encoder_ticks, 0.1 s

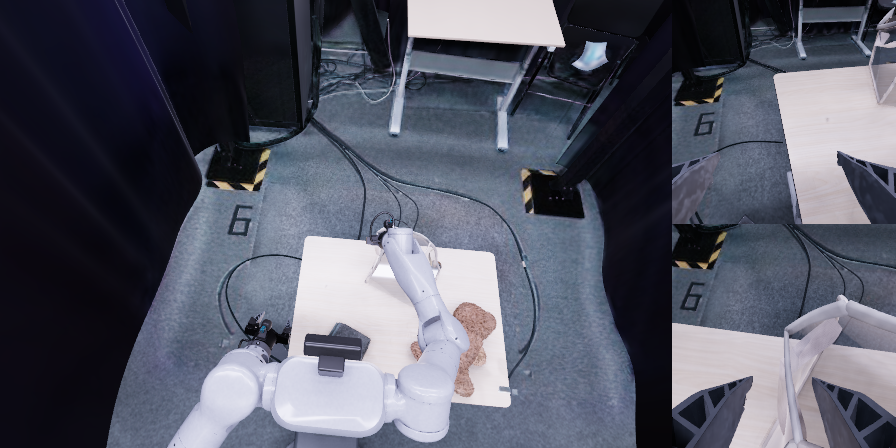R joints -50 -67 49 -67 69 54 -28, 588 -136 195, 48 14 -87, 15 -99 -8, 40. L joints 150 -61 -87 -130 -20 11 13, 257 200 205, 82 -12 -56, -15 -99 -1, 83. Camera -107 -4 1539, 48 2 -87, 9 -100 2
1474,1280,2601,1286,2831,2668,1732,40,3754,1357,1055,566,1821,2173,2191,83

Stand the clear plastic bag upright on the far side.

1551,1271,2529,1373,2910,2692,1724,40,3754,1357,1055,566,1821,2173,2191,83
